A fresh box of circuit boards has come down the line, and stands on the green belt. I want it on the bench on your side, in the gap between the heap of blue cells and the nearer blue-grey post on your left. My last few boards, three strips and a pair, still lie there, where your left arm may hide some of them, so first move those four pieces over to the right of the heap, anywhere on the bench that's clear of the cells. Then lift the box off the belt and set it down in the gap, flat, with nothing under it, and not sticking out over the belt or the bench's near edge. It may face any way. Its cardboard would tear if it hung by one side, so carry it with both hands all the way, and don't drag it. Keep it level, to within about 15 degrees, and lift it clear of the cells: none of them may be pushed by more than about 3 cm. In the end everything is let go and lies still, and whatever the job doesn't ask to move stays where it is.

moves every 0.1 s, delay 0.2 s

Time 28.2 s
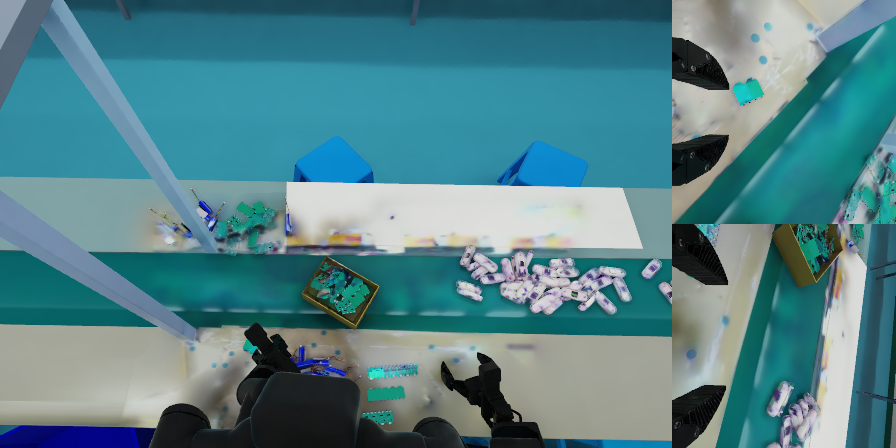C564 R598831298482565574597499524106e593735186 L444846306464587534568500573052e437769208

L470514507501482501500
L481509505500489501500
L492504502500494500500e494502509
L497500501e492501505
hold
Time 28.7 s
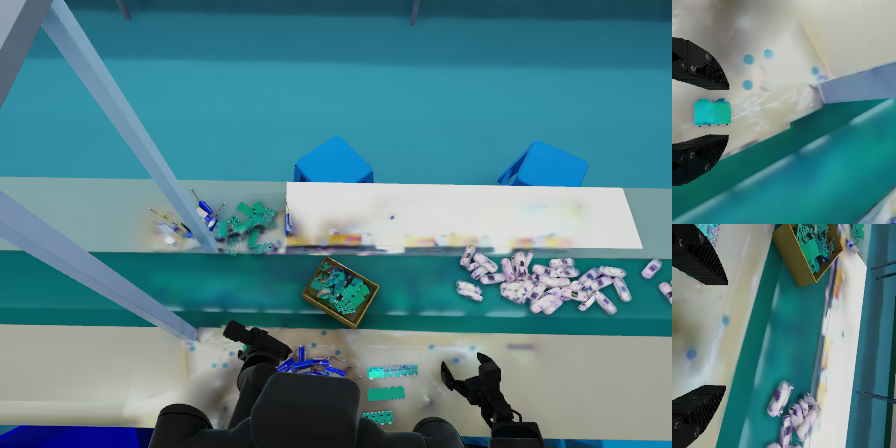C564 R598831298482565574597499524106e593735186 L429853309454587519538500593052e437772218

hold
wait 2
L498509500
L498518500
L499524499499499500500
L499525500e492503517
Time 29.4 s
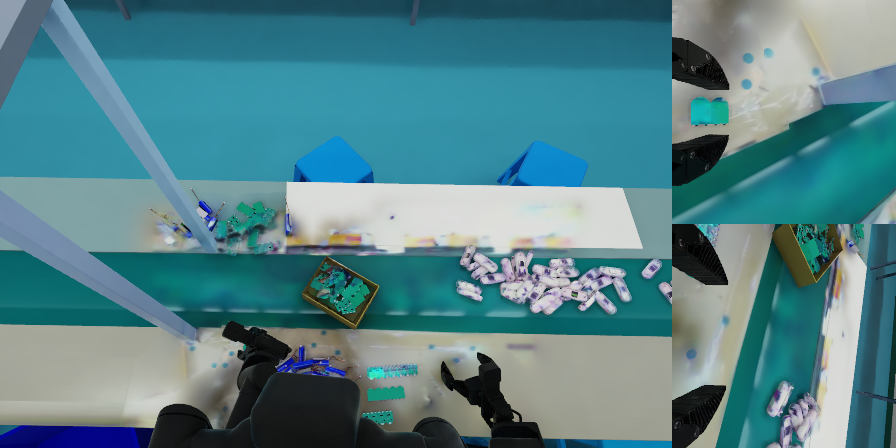C564 R598831298482565574597499524106e593735186 L429855309454587519537499593052e435772220

L499518500e486502515
L499510501
L502504502500500500473
L501502501500500500473e488500508
L501501501500500500479e484500509
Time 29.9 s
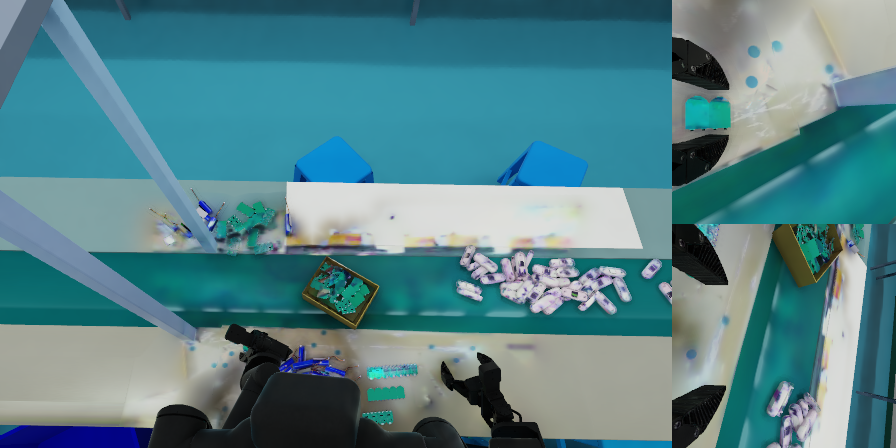C564 R598831298482565574597499524106e593735186 L428864309454587518536500593049e432773225

L499500501500501501488
L500495500500501501488
L500490500500500500488
L500479499e481498499
L499472499e476497499
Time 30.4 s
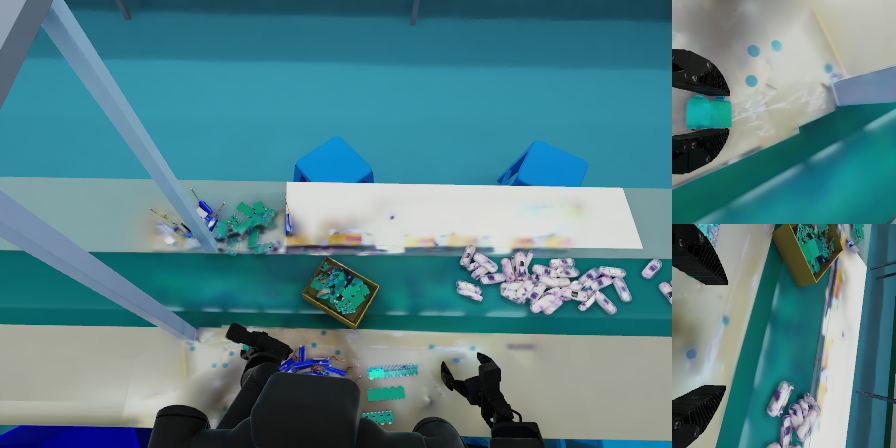C564 R598831298482565574597499524106e593735186 L429863310453587518536500593038e428773227

L501476502
L503484500
L502493497
L501498498
L501501498
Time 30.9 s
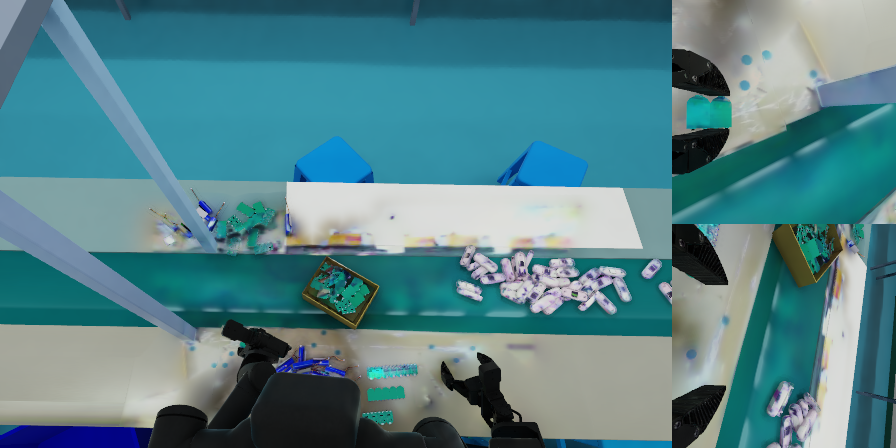C564 R598831298482565574597499524106e593735186 L428852310453587518535500594038e422772226

L500501498
L501501498
L501501498
hold
hold
hold
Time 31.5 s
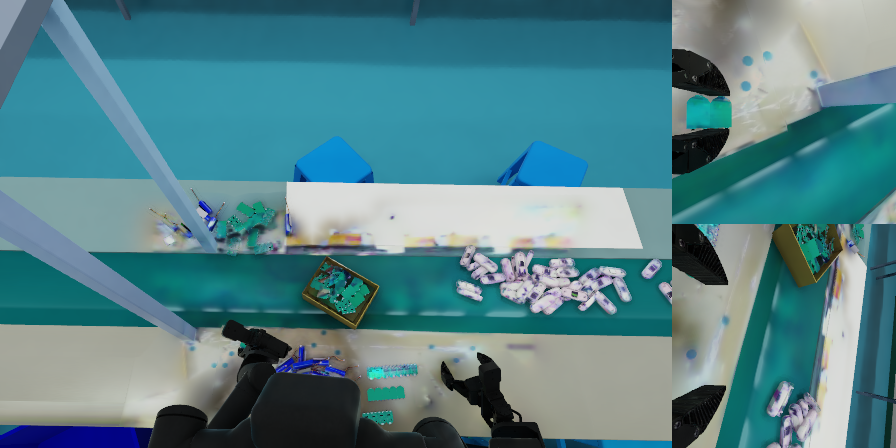C564 R598831298482565574597499524106e593735186 L429852309453587518536500593038e422772226

hold
L505496500500504500490
L510493500500507500490
L522487499500515500490
L532483498500522500490
L542482498500529500490
L548484498500533500490
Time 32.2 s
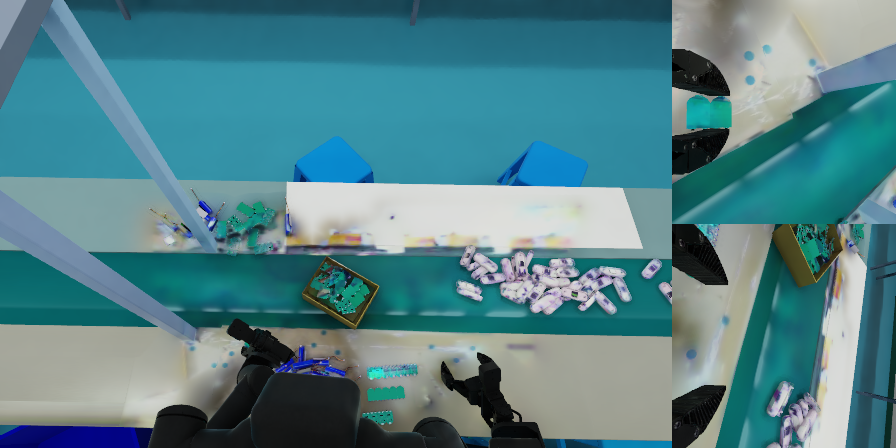C564 R598831298482565574597499524106e593735186 L435848310457587525550500587038e418771225

L550490498501534499490e488496498
L551494499501534499490e492498501
L549498496500533500490
L549498499500534500490
L549497501501534500490
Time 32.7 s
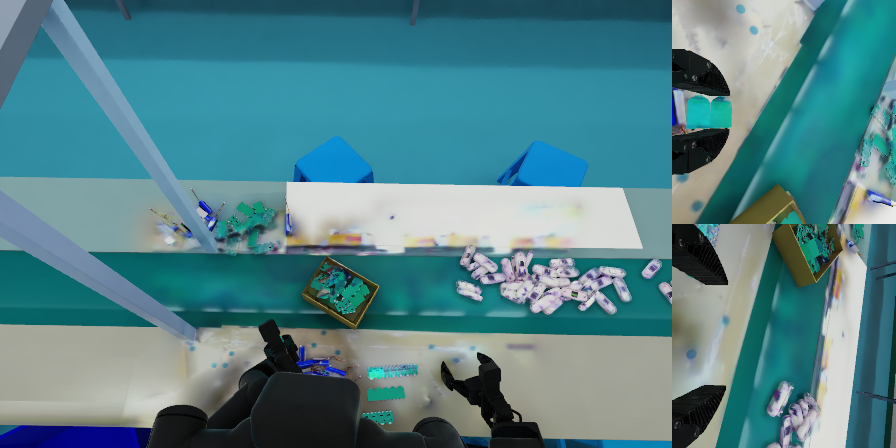C564 R598831298482565574597499524106e593735186 L459843308478587545590500544038e411769225

L550497501501534500490e498501524
L550498500501534500490e502501526
L549497500501533500490
L548498500501533500490
L548498501501533500490
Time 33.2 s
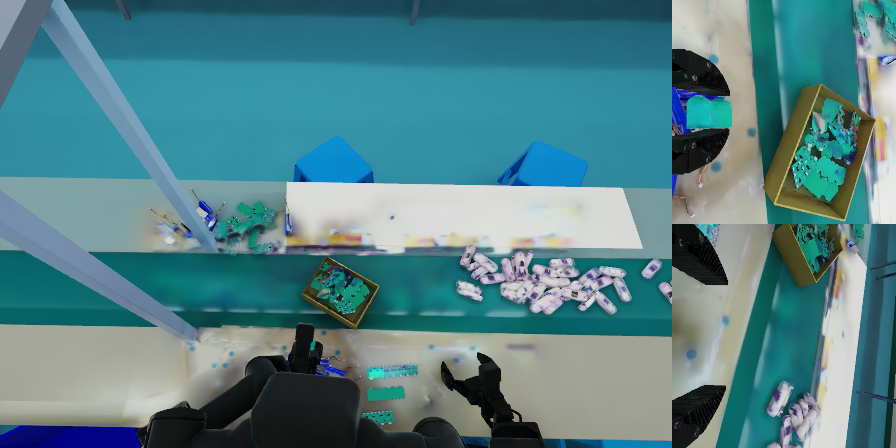C564 R598831298482565574597499524106e593735186 L485843307509587549598500482038e408768238

L549498501501534500490
L550498501501534501490
L548501502501533501490
L549503502501534500490
L546513502502534501490
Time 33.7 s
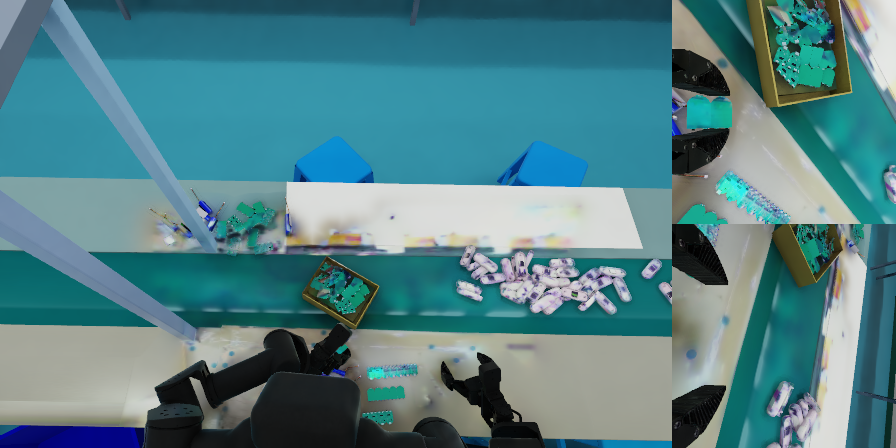C564 R598831298482565574597499524106e593735186 L511843305536587534570499428038e415766260

L546521501502533501490e541483541
L538531500502528501490
L531536501502524501490
L518533500501516502490
L510526502501509502490
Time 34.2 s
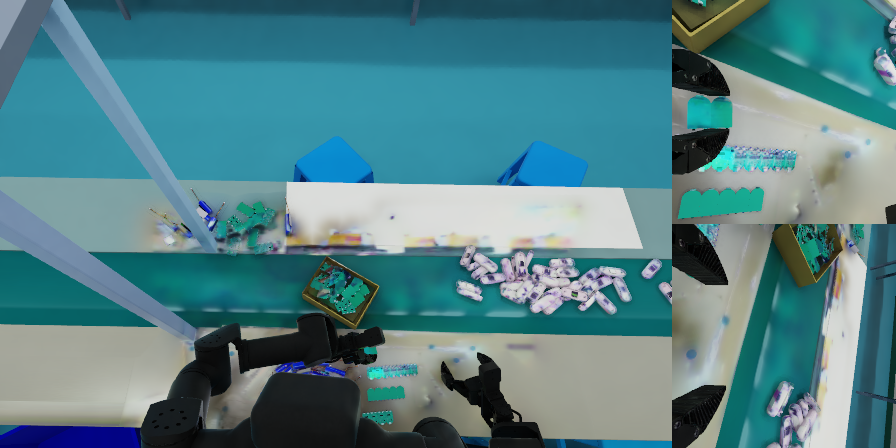C564 R598831298482565574597499524106e593735186 L535853304551586509520499402038e432759279

L504517501500504501490
L501509500
L500504499500500501516
L501502497500501500516
L501501498500501500513
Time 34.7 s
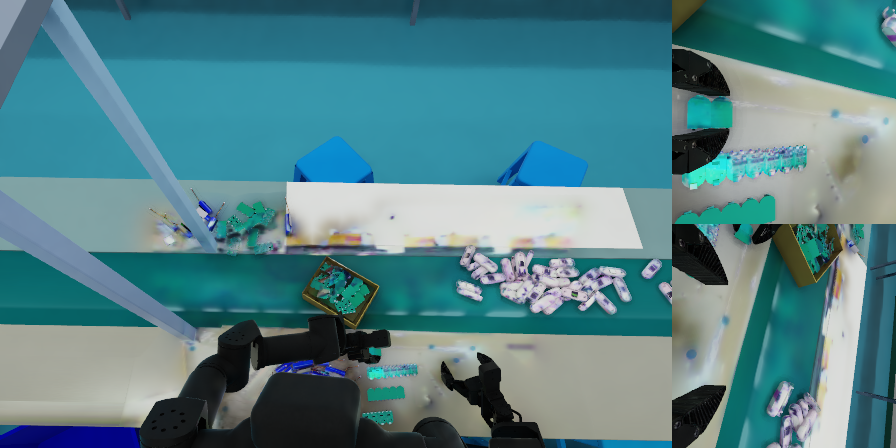C564 R598831298482565574597499524106e593735186 L539862305550587504508500400039e443758281

L500501498500500500505
Le500503496
L501501498
L501500498
hold
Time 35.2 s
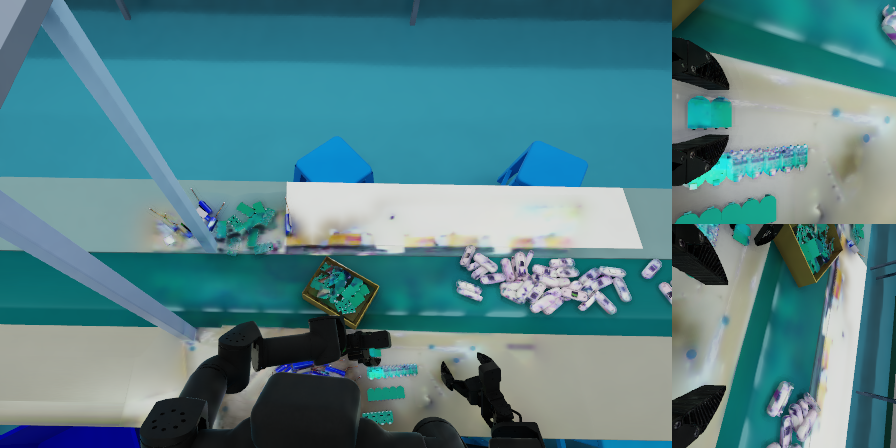C564 R598831298482565574597499524106e593735186 L539863305550587504507501400052e443758280

hold
L501492500
L500485500
R493501502500498500500 L496470508500498499500
R485501505500496500500 L492459515500495499500
R467502513500491501488 L485454529501491498500
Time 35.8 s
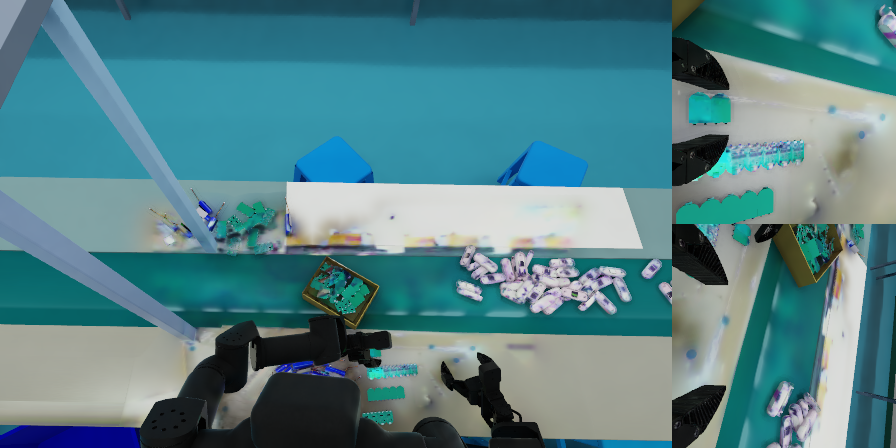C564 R598831298482565574597499525106e593736186 L538859304550587504508500400052e440758281

R453503519500488500488 L479455537501487497500
R439503524500485500477 L468468549502483497492
R431503526499483500482 L465478554502480496492
R428503528500482500477 L460491557501478496489e476506487
R428502529500481500484 L459497558502478496493e482507486
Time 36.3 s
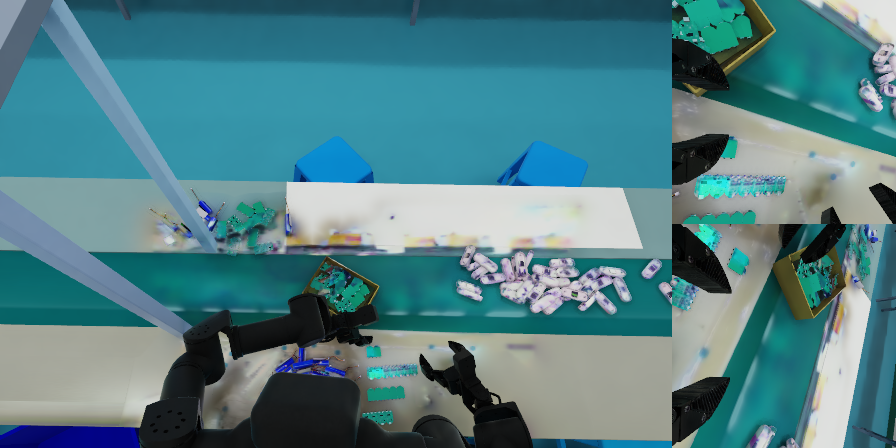C564 R577834305468566568590499543088e596740193 L527840322551585516530500405049e426755284

R428503527500481501478 L457501558502477496491
R429501529500482500484 L455502558502477496493
R430505528500482500477 L455504559502477497491
R428504529501482500484 L455506558502477498493
R437507525500485500481 L462507551502480498492
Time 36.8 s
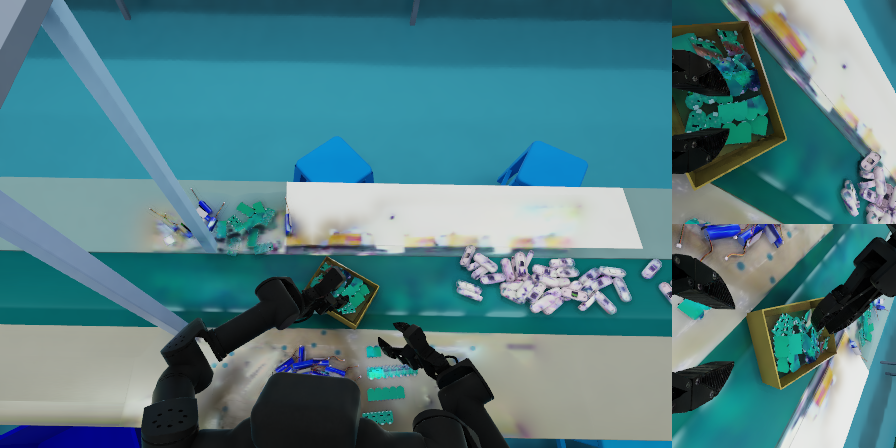C564 R541837318449568553572500570058e597751212 L506838352546580539565500424036e418757279

R443506523500486500487 L468508543502483498495
R462507517500491500489 L477509529501488499500
R475504512500494500494 L485508518501492499500
R489503505 L493503509501496499500
R495500503 L496501503
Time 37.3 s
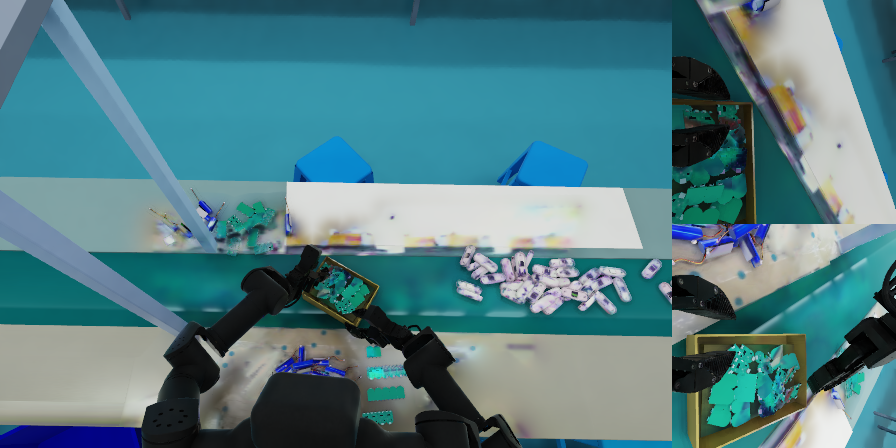C564 R515840328439568539554500584035e589761231 L490841373535577554584500446028e421757280

hold
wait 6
R500505500 L500505500
R500510500 L499510500
R500516500 L500517499
R500520501 L500520499
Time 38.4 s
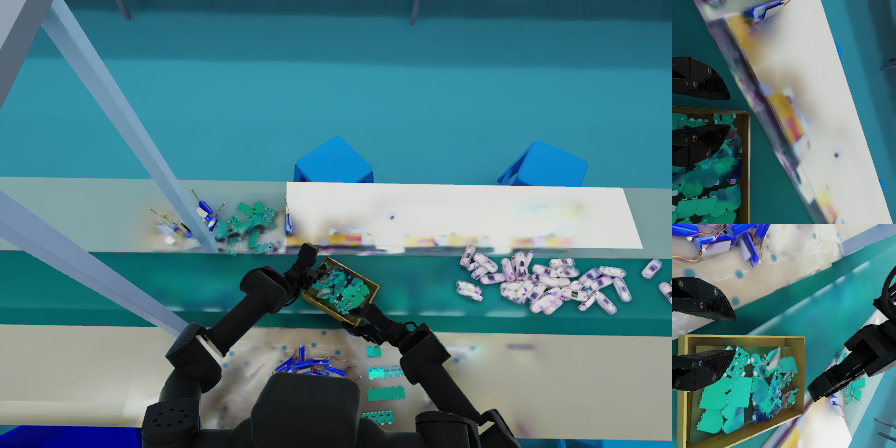C564 R513842329438569538552500585033e587763234 L489843375534576556586500448028e422758280

R500520501 L500520498
R500517500 L500517499
R500511500 L501512499
R500508500 L501508500
R499504501500500501467 L502503501500501500472
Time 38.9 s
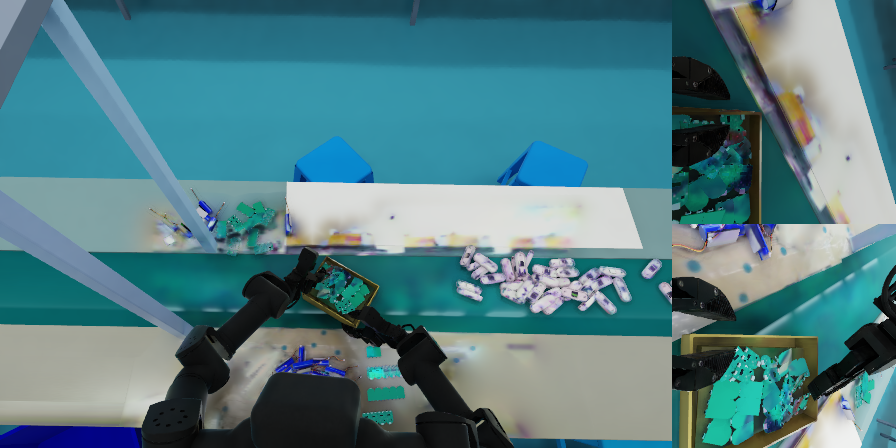C564 R513851329438569538552500585033e583764236 L488852375534576555586500448028e427758280

R499502500500500501467 L502500501500501501472
R500500500500500500477 L502498502500500500481
R499500499500500500495 L501498502
R499500498 L501498502e498497504
R499500498 L501498502e498497504
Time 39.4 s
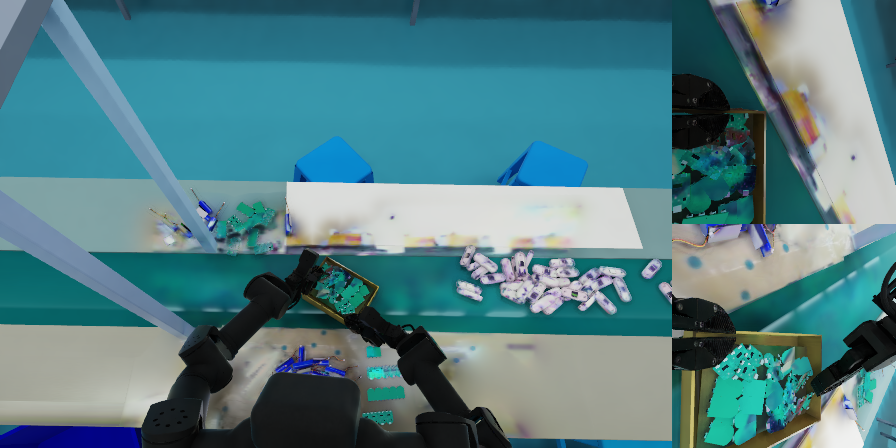C564 R513853330438568538552500585003e582765236 L488854374534577554585500448003e428758280

R499500498 L501498502
R499500498 L501498502
R499500498 L501498502
R499500498 L501498502
R499500498 L501498502
L500498502
L500498502
L501498502
L501498502
R499496498 L500494502
R499492498 L500490502
R499482500 L501480503
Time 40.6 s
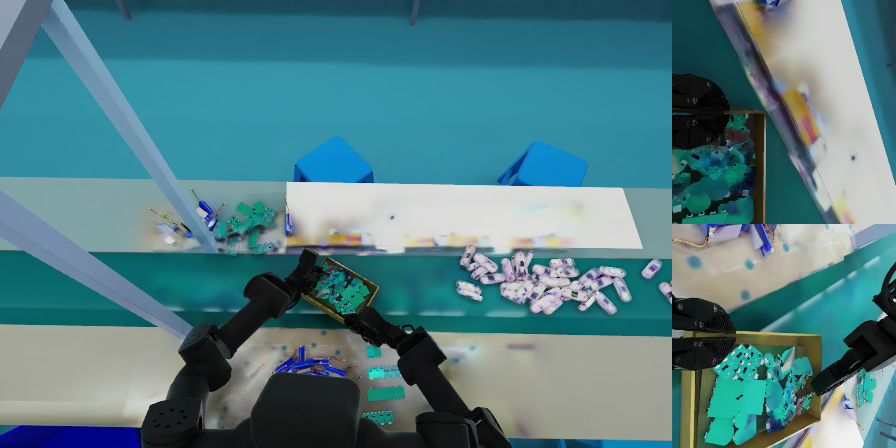C564 R513852329438568538552500585003e583765236 L488854374534577554585500448003e427758281

R499474500 L502472504
R500465502 L502462505
R500460503 L502456507
R500462504 L503458508
R500466504 L503462508
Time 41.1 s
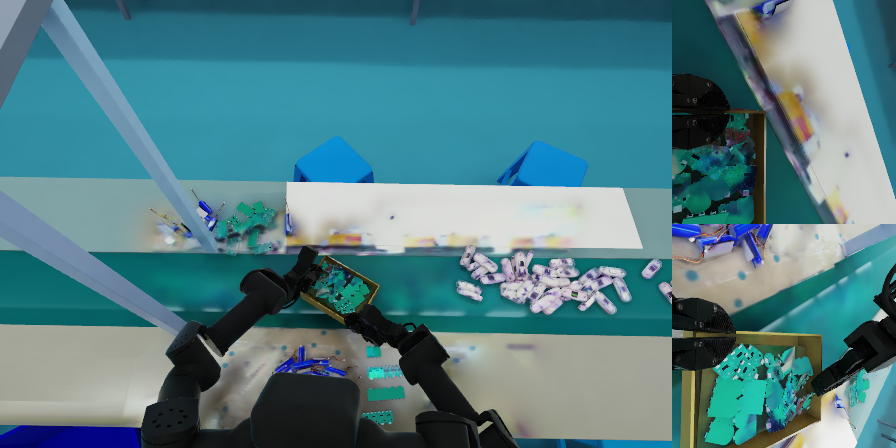C564 R513842328438569537552501585003e587763234 L488844373533578553585499448003e421757281

R500475504 L502471507
R500482504 L502478507
R499490503 L502487506
R499494503 L502490506
R499496503 L501492506
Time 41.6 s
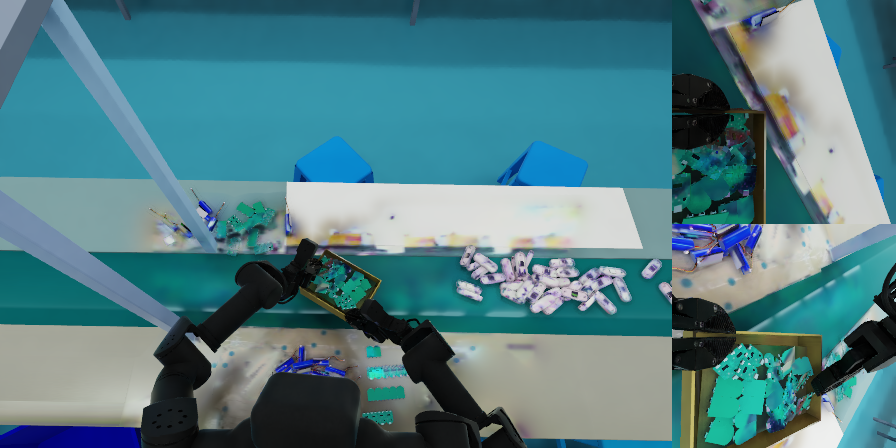C564 R513831328438569538552500585003e590760232 L488832373533578553585499448003e416755281

R499496503 L502492506
R500496503 L502492506
R500496503 L502492506
R499497502 L501494505
L501496504
L501497503
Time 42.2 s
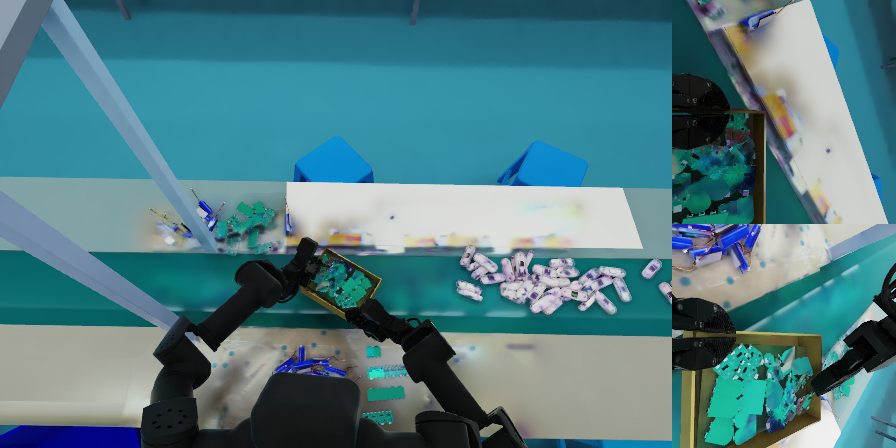C564 R513830329438569538552500585003e591760232 L488831374533577554585500448003e416755281

L501498502
L501498502
L501498502
L500499501
R496500496500499500498 L495499497
R492501492 L490499493500499500497
R483502483499496500498 L479501483500497500497
R476504476499495500498 L469503474500496501497
R467504469499494500498 L459504465499495501497
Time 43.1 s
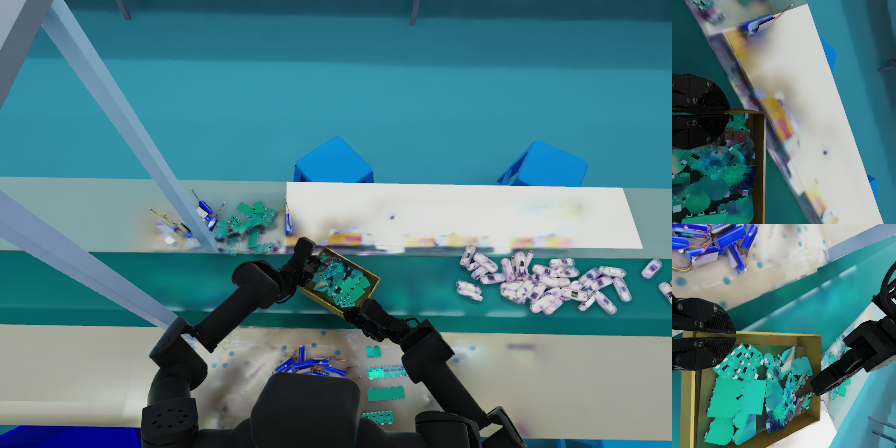C564 R511829328437568538551499586003e590760232 L486829373533576555586500449003e412755279

R461504465499493500498 L452504460499494500497
R459503463499492500498 L449504458499493500497
R459503463499492500498 L449503457499493501497
R458503463499492500498 L449503457500493501497
R458503463499492500498 L449503456500493500497e464484452
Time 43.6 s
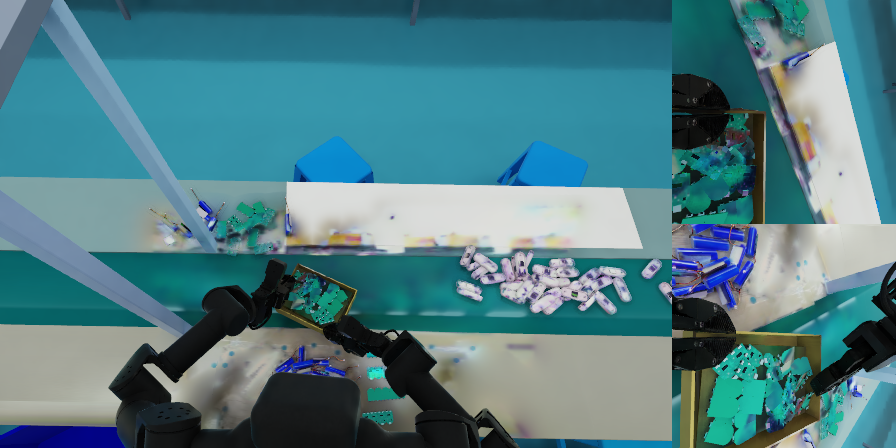C564 R494829314433568531541499591003e587762230 L464830356527576559591500459003e393754262

R458502463499492500498 L449503456499493500497e467479454
R458502463499493500498 L449502456499493501497
R458502464499493500498 L449502456499493501497
R458502464499492500498 L449503455499494501497
R458502464499492500498 L449503456499494501497
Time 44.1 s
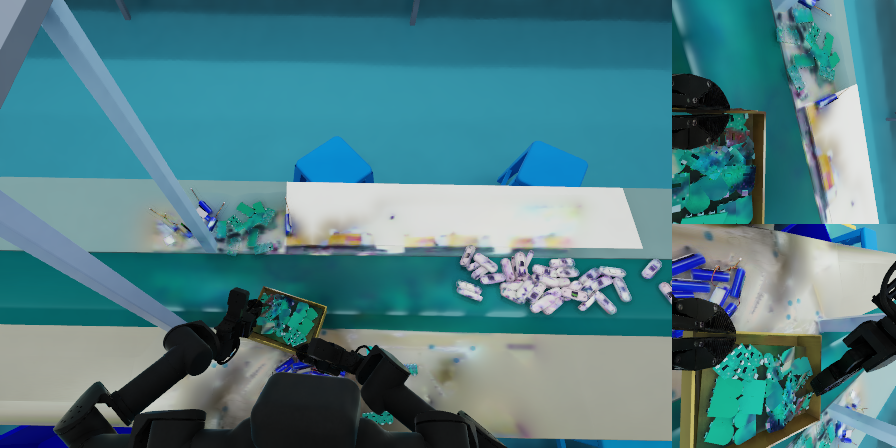C564 R473829298430568522529499596003e580766230 L438830335519576562596500471004e375743241

R458503464499492500498 L450504455499493501497
R459504464499492500498 L451506455498493501497
R459505464499492499498 L451507455498494501497
R460506465499492499498 L452508455498494501497
R461508465499492500498 L453510454498494501497
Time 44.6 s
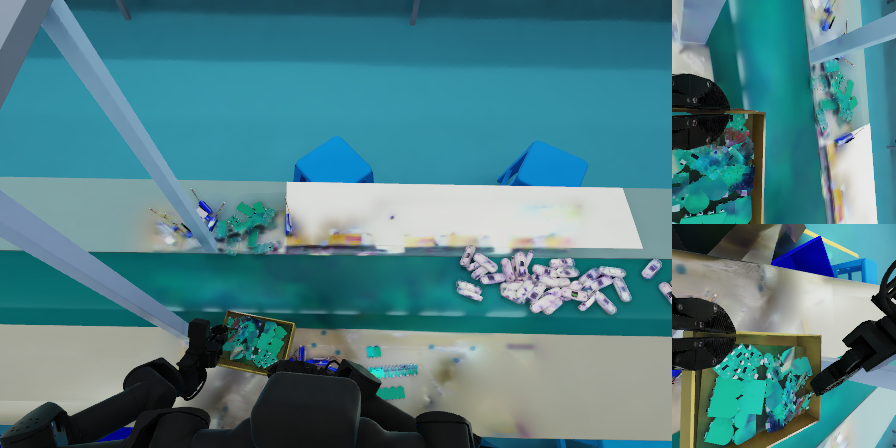C564 R453829282428568513517499599003e569770231 L413830315511576564599499484004e363721233

R462509465499493500498 L455512455498495501497
R463509466499493500498 L456512456498495501497
R468514471499493500498 L462517462498495501497
R473518476499494500498e480502509 L468521468498496501497
R482524483499496499498 L479526478498498500497
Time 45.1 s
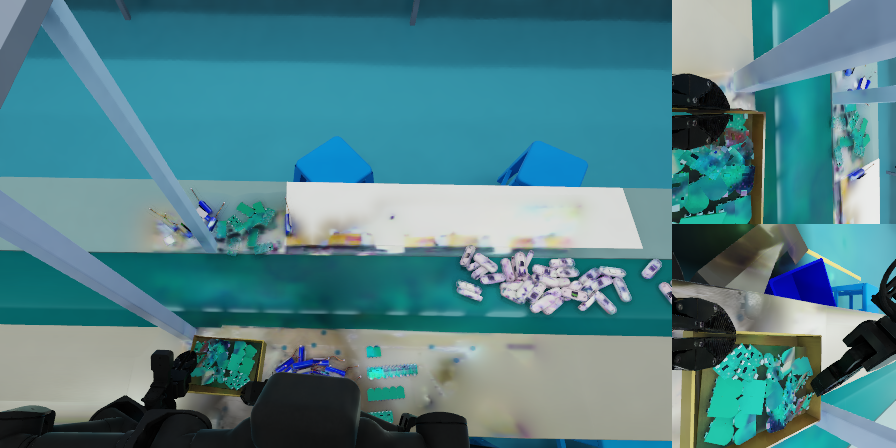C564 R434833268427568505506499600003e557773232 L391833296503576565600500495004e360710236

R489528488 L487530485
R495528494 L494529493
R498527497 L498527497e511526474
R499520498 L499520499e509520480
R499513498e498500508 L498513498
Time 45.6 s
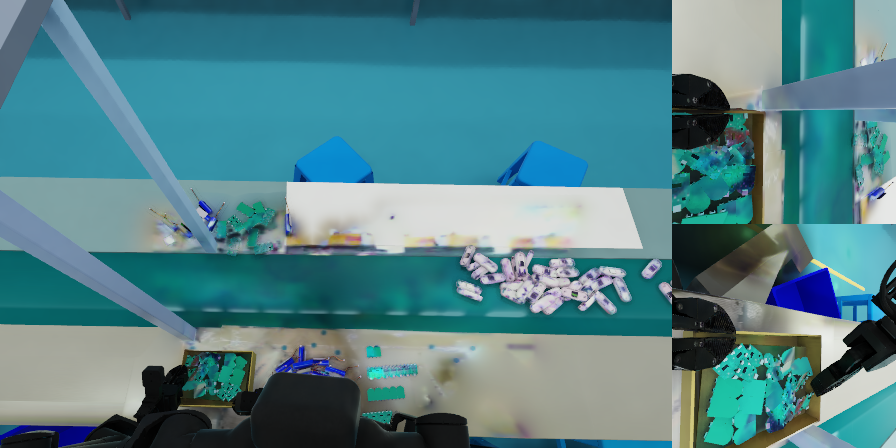C564 R428845262427569501501500600003e550773235 L383846289502576564600499498003e363719227

R499507498e500500509 L499508498
R499505499 L500505498
R499504497 L500504497
R500503497 L500503497
R500502497500499500528 L500503497499500500527
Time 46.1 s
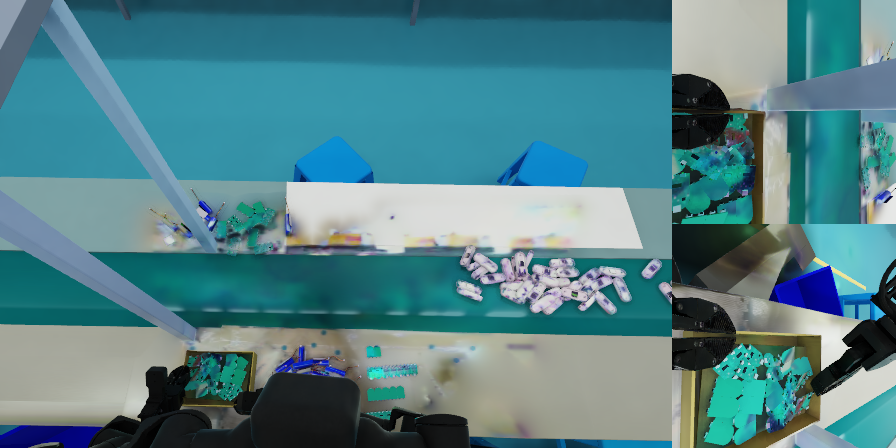C564 R428850263427568501502500600003e549773237 L383850289501576565600500499003e366725221

R500502497500499500528 L500503497499500500527
R502504500501500499522 L501505493498500501522
R503505503501501499509e501500505 L501506491497500501509
R503504502e501500505 L501504494
R503504502 L500502496
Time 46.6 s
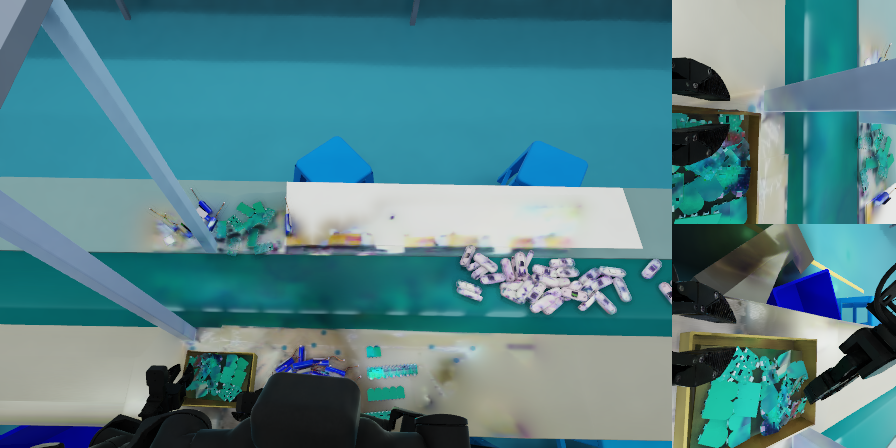C564 R427849261426568500501501600028e549773237 L383851290501576565600500499028e366725221

R502503501 L500501497
L499501498
hold
hold
hold
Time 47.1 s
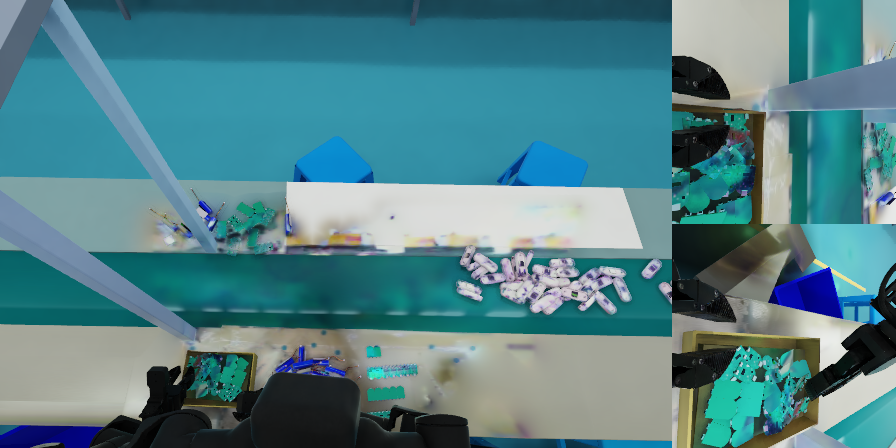C564 R427850262427568500501500600030e550773238 L383851289501577564600500499029e366725221

R502494500 L500496499
R504488500 L500491499
R513476500500500500507 L501480499501501499505
R523469499500500500507 L501471498501501499505
R538467499500500501522 L501466493500500500520
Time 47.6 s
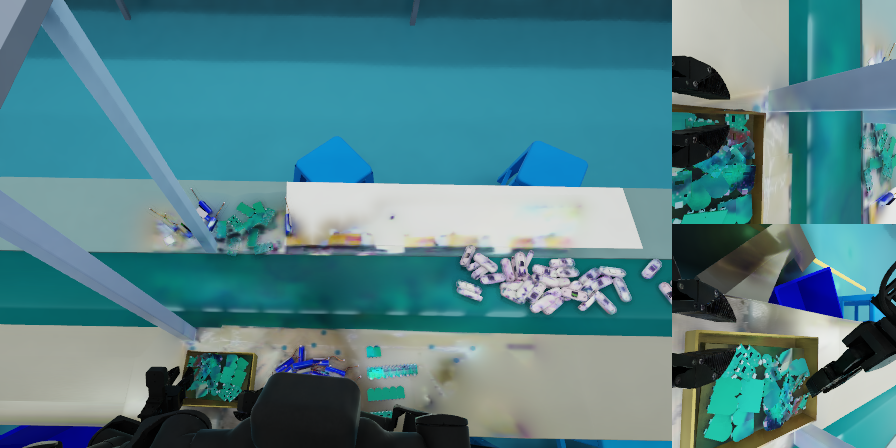C564 R429847262427569501501500600031e553773238 L383848288500577564600500499030e364722224

R548469499500500501518 L502463488499500500518
R541479499500500500520 L504473485499501499522
R527485499500500500512 L504484486499501499514
R512492499500500500507 L501493491499500500509
R503497500 L501498497
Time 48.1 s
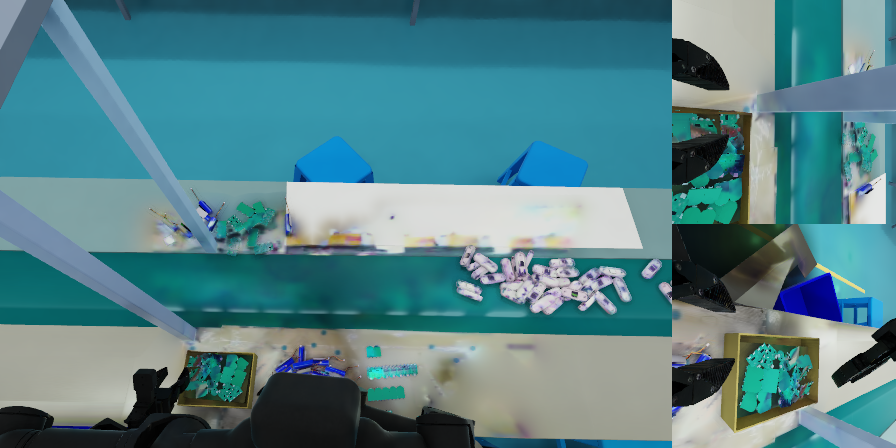C564 R448834262427569501501500600055e571770236 L382832285501576565600500499054e360708237

hold
hold
hold
hold
hold
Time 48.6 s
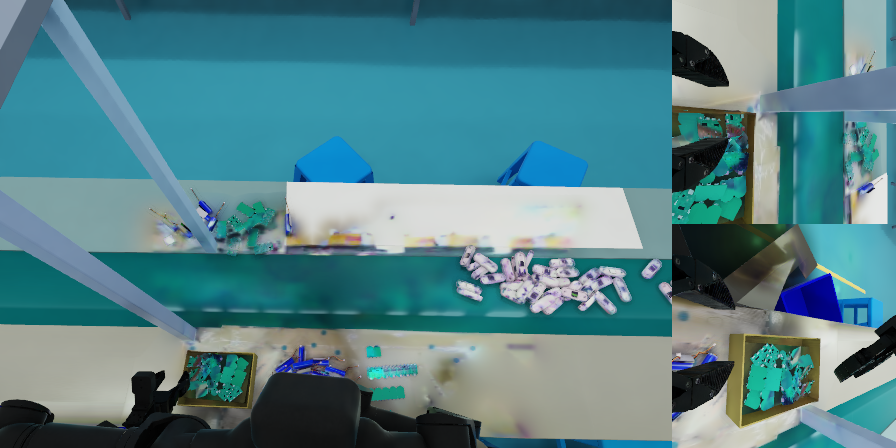C564 R450833261427569501501500600060e574769236 L382831283501577564600500499060e360706240

hold
hold
hold
hold
hold
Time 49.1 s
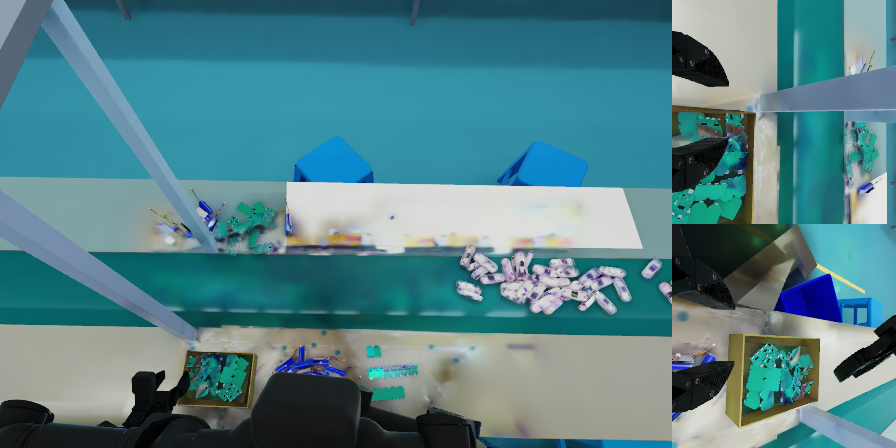C564 R450833261427569501501500600060e574769236 L383831283501577564600500499060e360706239

hold
hold
hold
hold
hold
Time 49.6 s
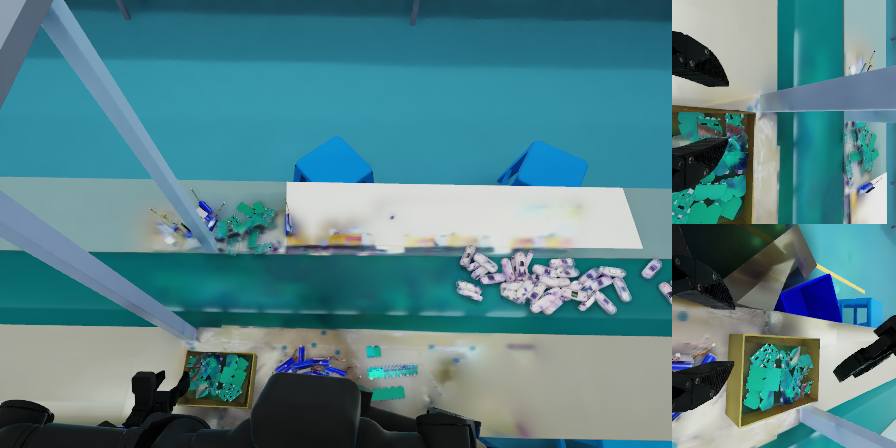C564 R450833261427569501501500600060e574769236 L383831283501577564600500499060e360706239

done
